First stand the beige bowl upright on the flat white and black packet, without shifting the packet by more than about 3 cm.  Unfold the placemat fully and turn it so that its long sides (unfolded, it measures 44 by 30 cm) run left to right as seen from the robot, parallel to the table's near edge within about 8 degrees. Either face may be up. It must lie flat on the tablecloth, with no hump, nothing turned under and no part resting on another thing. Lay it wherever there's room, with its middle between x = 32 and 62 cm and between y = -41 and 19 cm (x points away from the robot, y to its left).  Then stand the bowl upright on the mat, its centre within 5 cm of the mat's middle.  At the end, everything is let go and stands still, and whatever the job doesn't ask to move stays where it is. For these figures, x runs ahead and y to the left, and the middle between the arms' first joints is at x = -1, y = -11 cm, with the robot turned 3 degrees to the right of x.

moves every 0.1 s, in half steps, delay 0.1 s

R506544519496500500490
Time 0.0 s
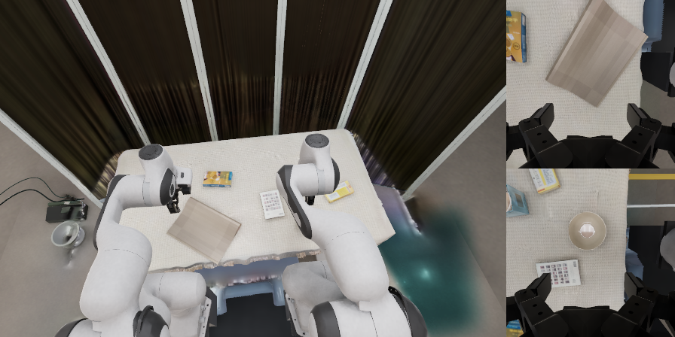C557 R545745373503600499508499400085e550660256 L421744367498600502505502400085e426660248

R514588540490498501490
R520620555488498501484
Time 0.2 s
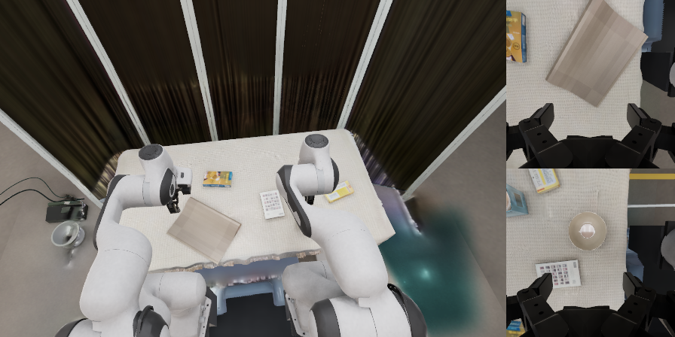C557 R546749374503600497508497400079e550658260 L421744367498600502505502400085e426660248

R522610557490498501491
R517594550490498501483
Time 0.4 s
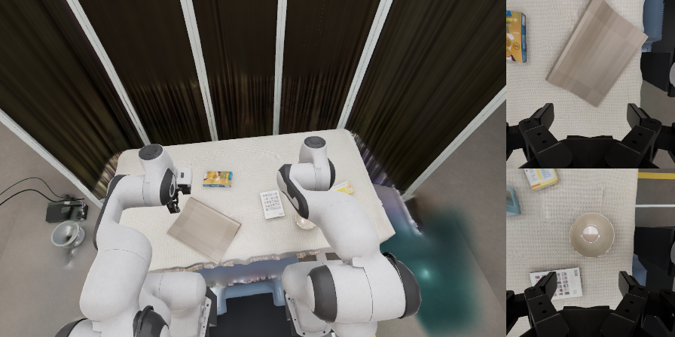C557 R548763380502600492509492401069e550653274 L421744367498600502505502400085e426660248

R515596548488498501490
R518606552488498501483
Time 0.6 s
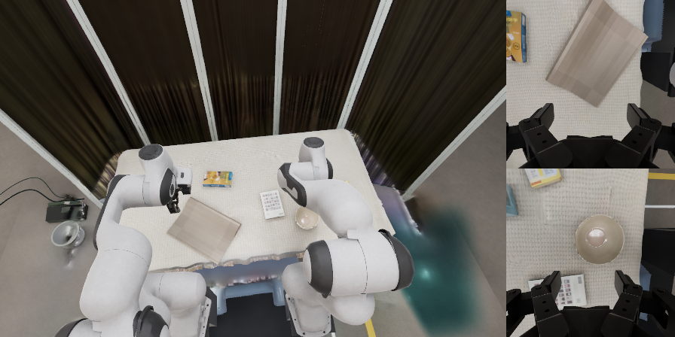C557 R549773384502599488509488401059e550652287 L421744367498600502505502400085e426660248

R520606553490498501491
R513558532494500499492
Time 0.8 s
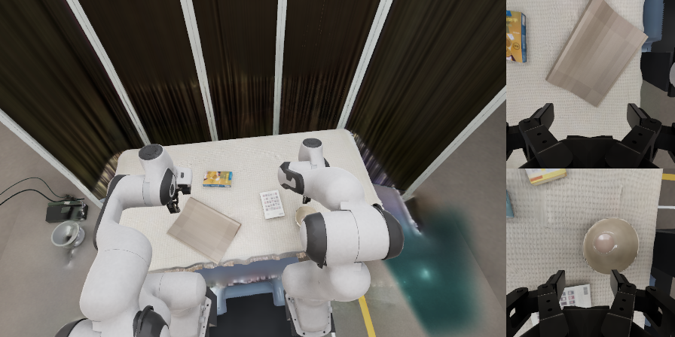C557 R551784389502599484510484402050e549652302 L421744367498600502505502400085e426660248

R505514513
R496484498
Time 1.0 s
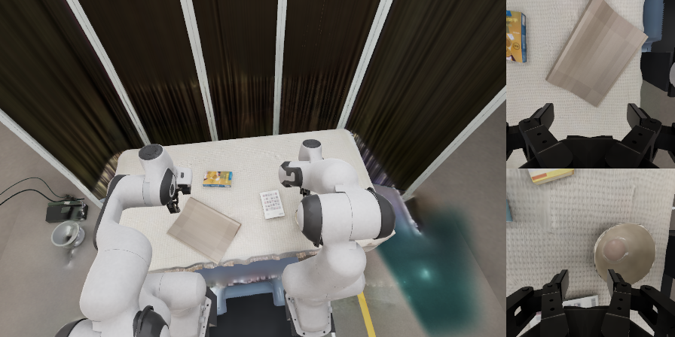C557 R552790393502598482510482402046e550654311 L421744367498600502505502400085e426660248

R499492494
R500504498
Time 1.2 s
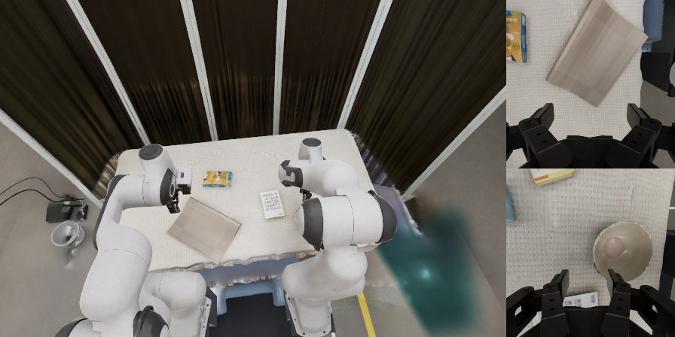C557 R552788392502598482510482402046e549653309 L421744367498600502505502400085e426660248

hold
R502496502
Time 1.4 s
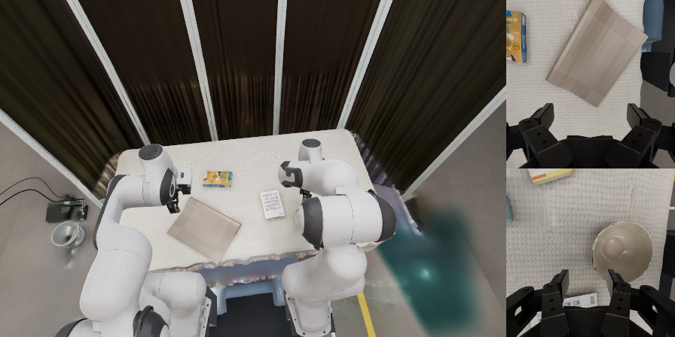C557 R552789392502598482510482402046e549654310 L421744367498600502505502400085e426660248

hold
hold
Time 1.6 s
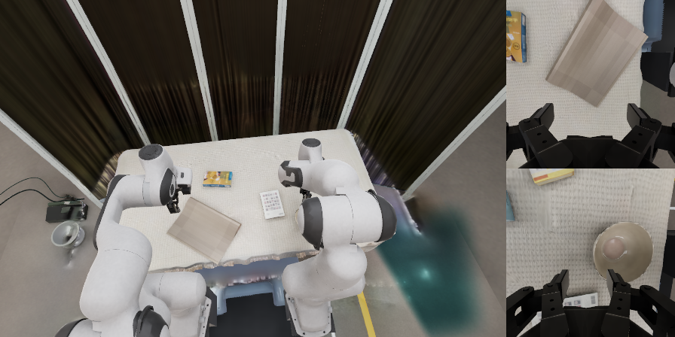C557 R552789392502598482510482402046e549654310 L421744367498600502505502400085e426660248

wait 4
R509536487
R519574472
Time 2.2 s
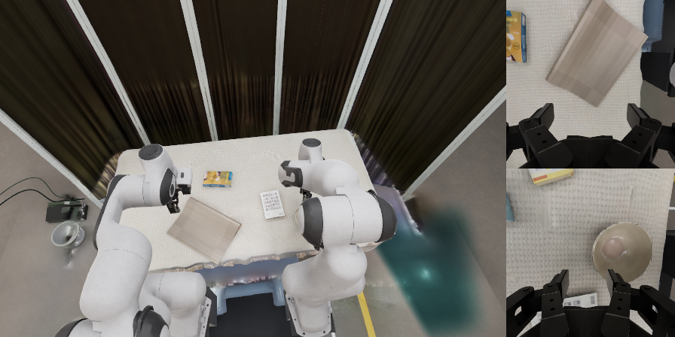C557 R552789392502598482510482402046e550654310 L421744367498600502505502400085e426660248

R519596472
R510586483
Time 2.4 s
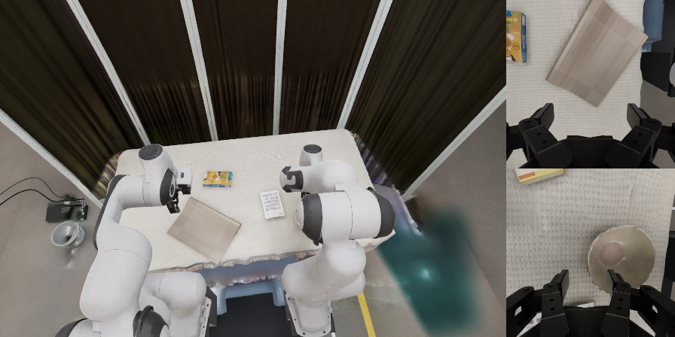C557 R554798388502598482510482402046e550655314 L421744367498600502505502400085e426660248

R500550496502498500492
R500530498502500502492
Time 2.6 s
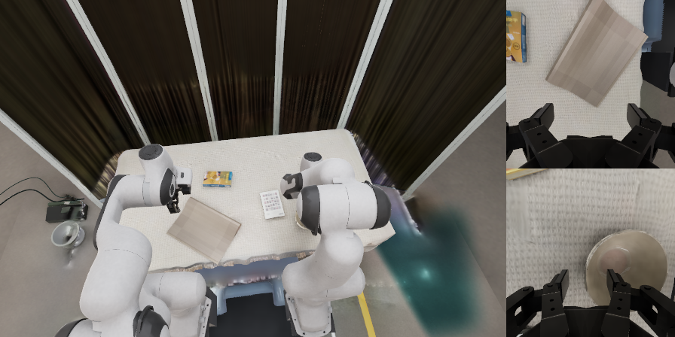C557 R555805387502598482510482402044e550656319 L421744367498600502505502400085e426660248

R500510500502500502460
R502502502500500500463
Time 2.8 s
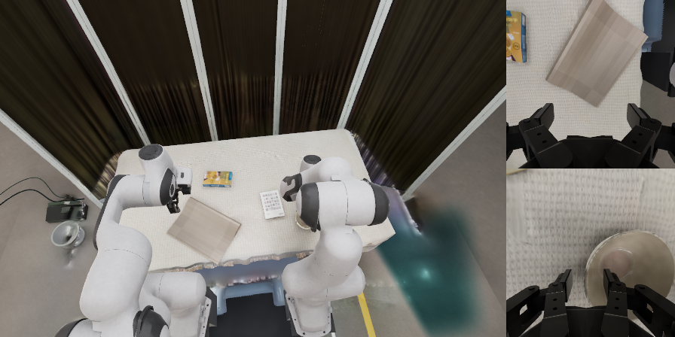C557 R555808386502598483510483402036e550657321 L421744367498600502505502400085e426660248

R500500502500500500466
R500500502500500500475
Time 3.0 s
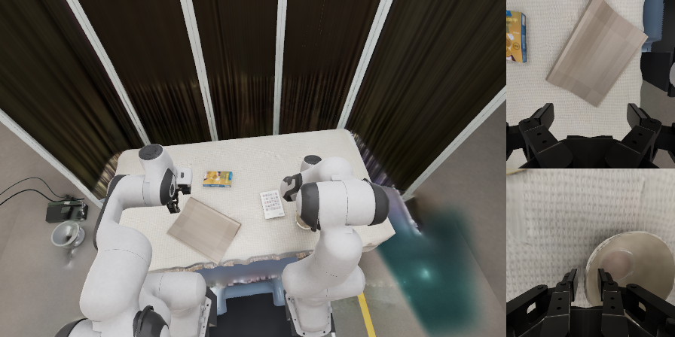C557 R555808386502598483510483402021e550657321 L421744367498600502505502400085e426660248

R500502500500500500484
R500502500500500500493
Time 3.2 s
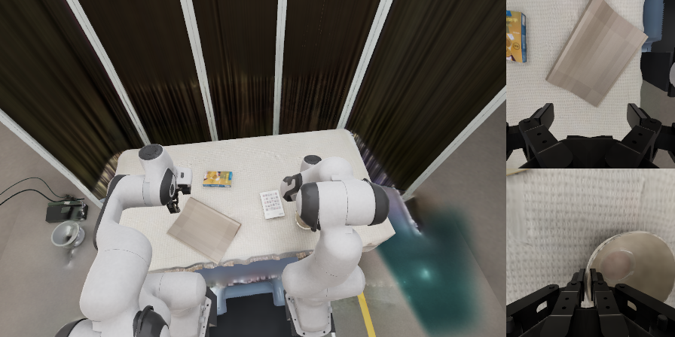C557 R555808386502598483510483402007e550657321 L421744367498600502505502400085e426660248

R500502500500500500494
R500502500500500500494
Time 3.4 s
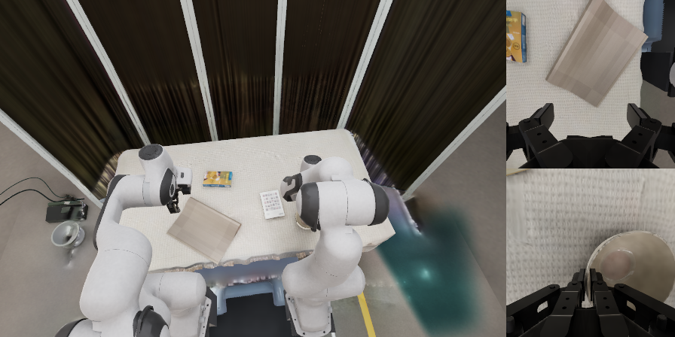C557 R555808386502598483510483402006e550657321 L421744367498600502505502400085e426660248

R494462503500500500494
R489422507
R468408519
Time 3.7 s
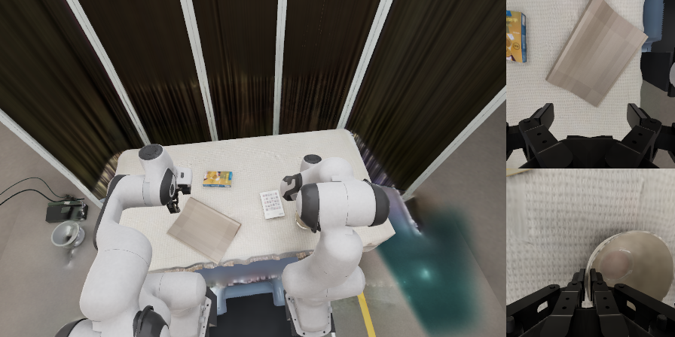C557 R555804387502599483510483402006e550656318 L421744367498600502505502400085e426660248

R449430525
R415480545
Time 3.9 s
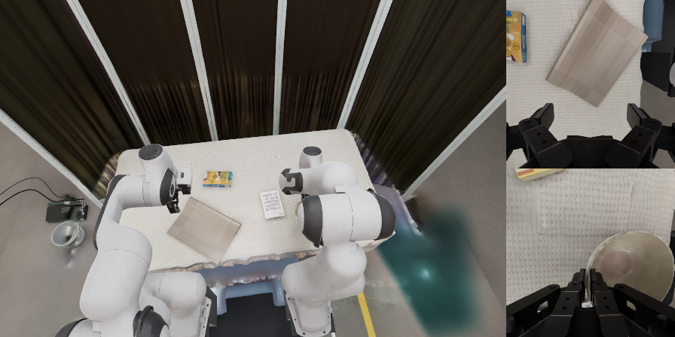C557 R551794389502599483510483402006e549654311 L421744367498600502505502400085e426660248

R395496559
R384500570
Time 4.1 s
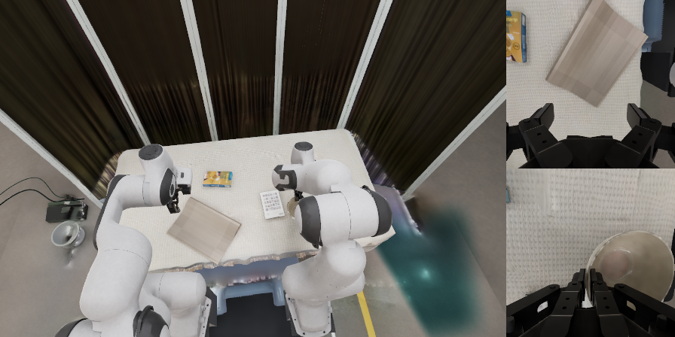C557 R542793394502599483510483402006e547655313 L421744367498600502505502400085e426660248

R386498568
R388498566
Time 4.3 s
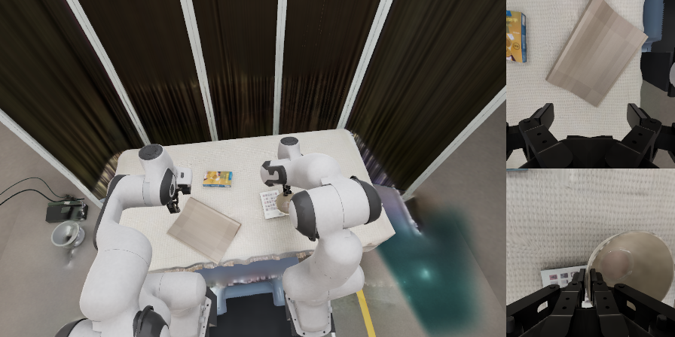C557 R529793401502599483510483402006e544657320 L421744367498600502505502400085e426660248

R388498566
R435498539
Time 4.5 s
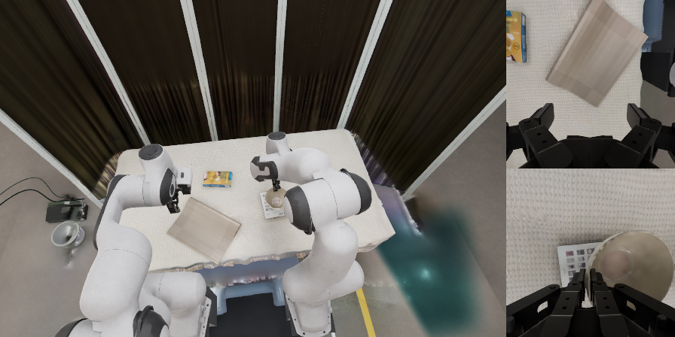C557 R517793407502599483510483402006e541660326 L421744367498600502505502400085e426660248

R484496514
R519496496
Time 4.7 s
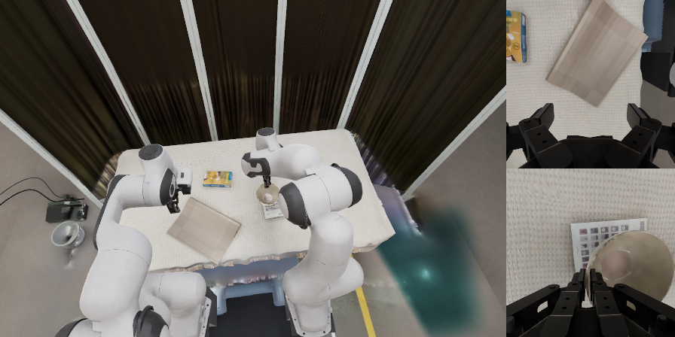C557 R510793411502598483510483402006e539662330 L421744367498600502505502400085e426660248

R506496499
R496496500
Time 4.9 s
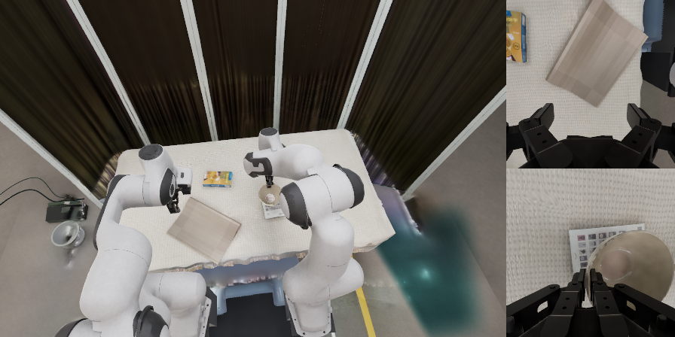C557 R512793411502598482510482402006e540661329 L421744367498600502505502400085e426660248

hold
R504498500
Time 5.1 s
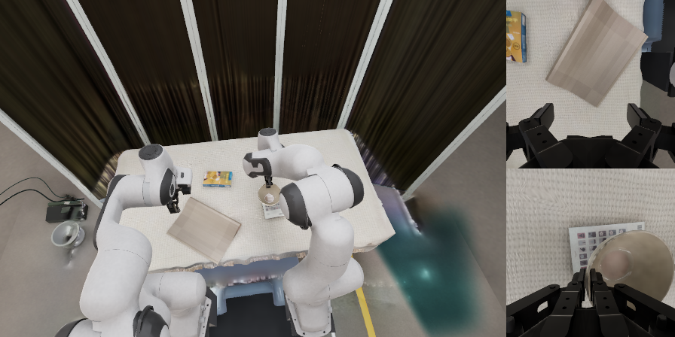C557 R512793410502598483510483402006e540661329 L421744367498600502505502400085e426660248

R502498500
hold
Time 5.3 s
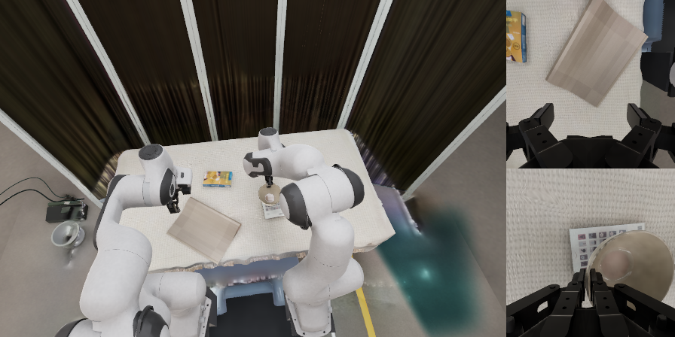C557 R512793411502598483510483402006e540661329 L421744367498600502505502400085e426660248

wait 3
R506520497
R513542491
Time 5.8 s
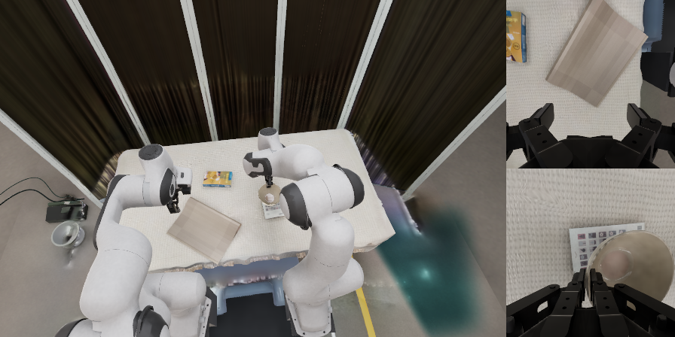C557 R512793410502598483510483402006e540661329 L421744367498600502505502400085e426660248

R517556492
R515550496
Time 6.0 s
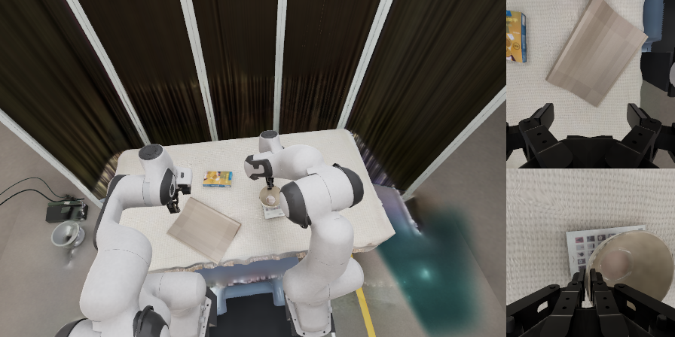C557 R514798409502598482510482402006e540662331 L421744367498600502505502400085e426660248

R506528501
R500518502
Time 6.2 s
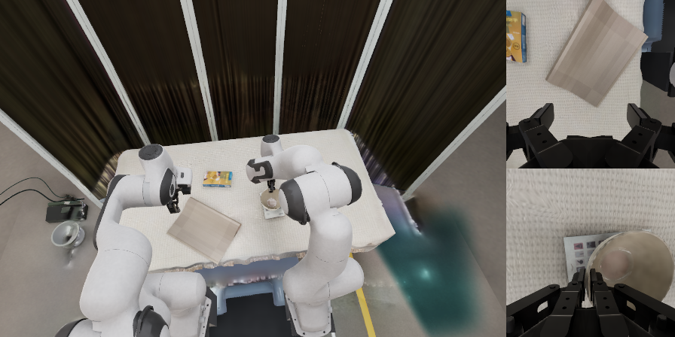C557 R515802409502598483510482402006e540663333 L421744367498600502505502400085e426660248

R498510502
R500506502
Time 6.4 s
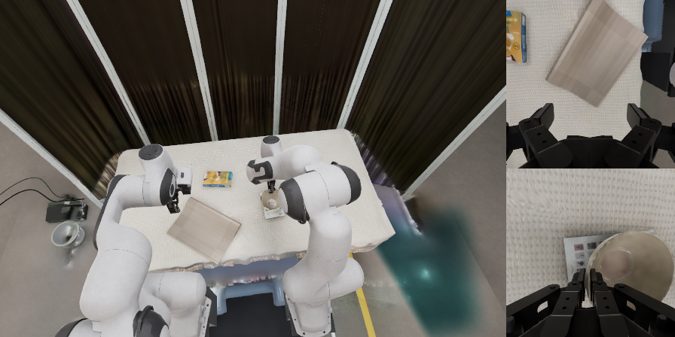C557 R515803409502598483510482402006e540664334 L421744367498600502505502400085e426660248

R500502502500500500536
R500500502500500500536
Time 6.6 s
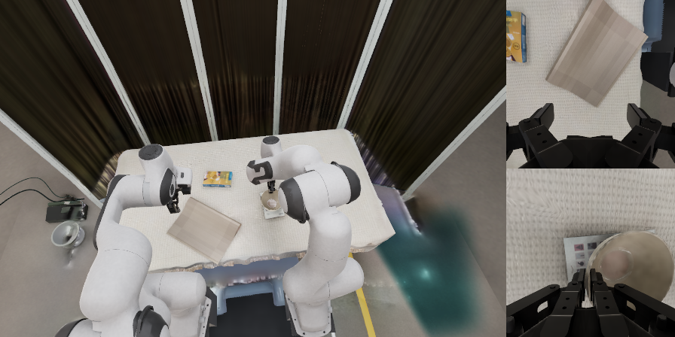C557 R515804409502598483510482402007e540664334 L421744367498600502505502400085e426660248

R500500502500500500533
R500502500500500500525
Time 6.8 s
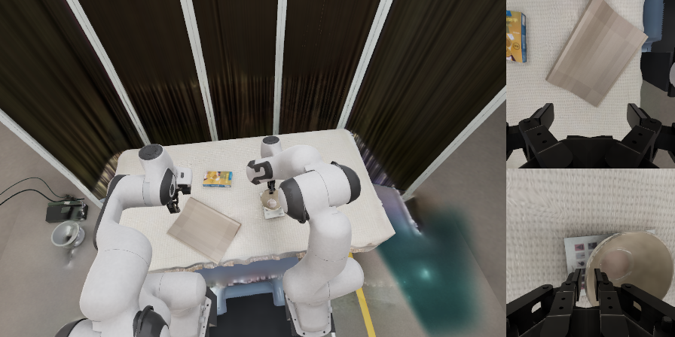C557 R515804409502598483510483402021e540664334 L421744367498600502505502400085e426660248

R500502500500500500517
R500500500500500500509
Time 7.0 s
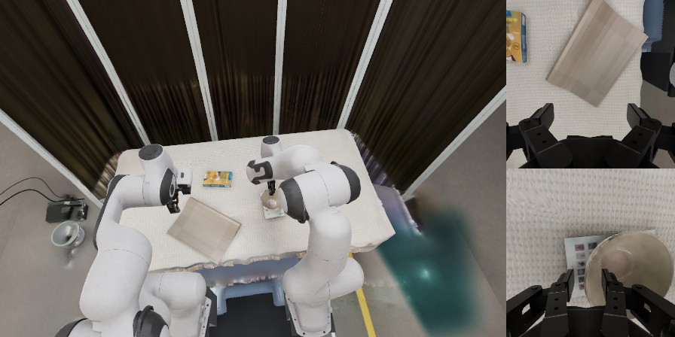C557 R515804409502598483510483402038e539664334 L421744367498600502505502400085e426660248

hold
hold
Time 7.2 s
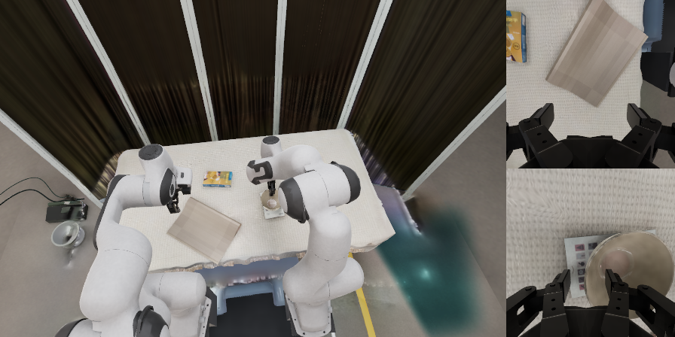C557 R515804409502598483510483402042e539664334 L421744367498600502505502400085e426660248

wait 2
R499458506 L521540512500516500500
R498418514 L539582527498532500500
R498390518 L554612538498538500500
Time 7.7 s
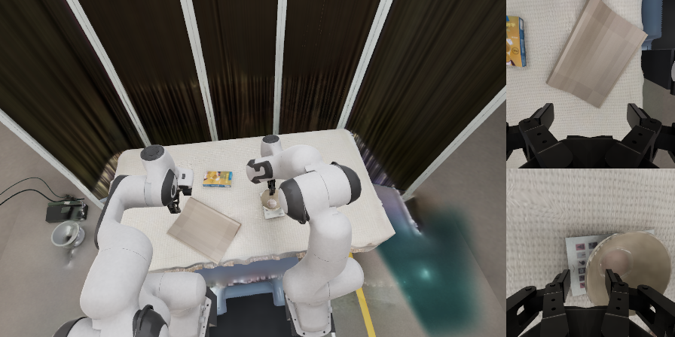C557 R515799410502599483510483402042e540663332 L424748368498600502496502400085e426659251

R498402516 L550606540498538498500
R499456508 L546592537500536498500
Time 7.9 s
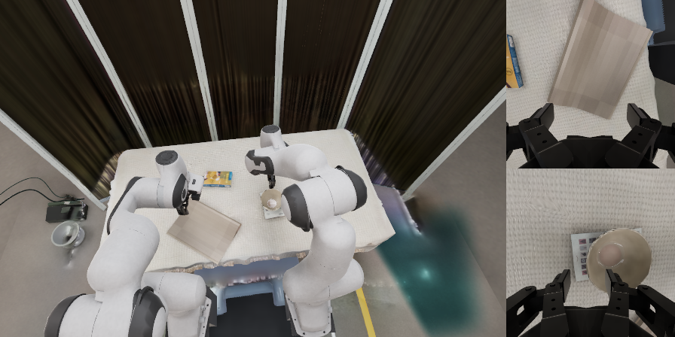C557 R515787412502599483510483402042e541660327 L429760372499600500482500402085e424655260

R500492502 L547594533500536498500
R500510498 L550600536500538498495
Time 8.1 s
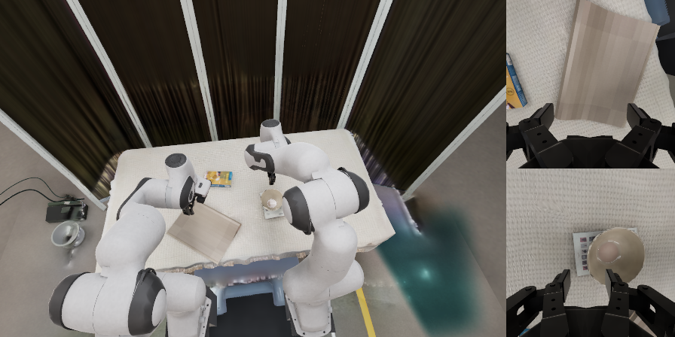C557 R515783413502598483510483402042e541659325 L434770375499600500469500405085e424653270

R500504502 L548600536498538498495
L528556523498520498500
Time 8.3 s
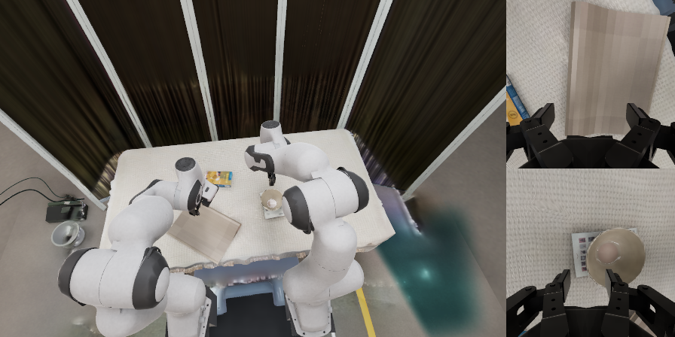C557 R515784412502598483510482402042e541659325 L439780378500600500455500411082e425652281

L509514511
L498486502
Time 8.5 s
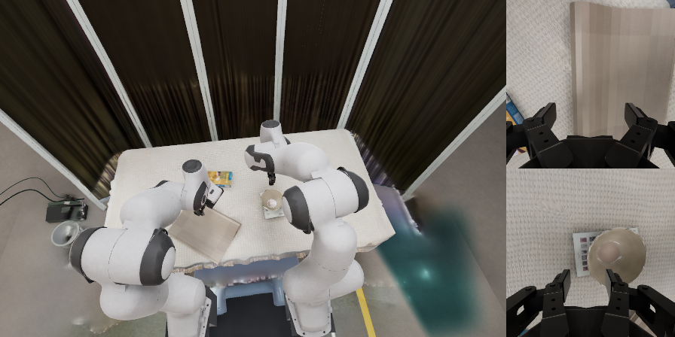C557 R515784413502598483510483402042e541659325 L442786381500600499451500413080e426652289

L498494496
L500506498
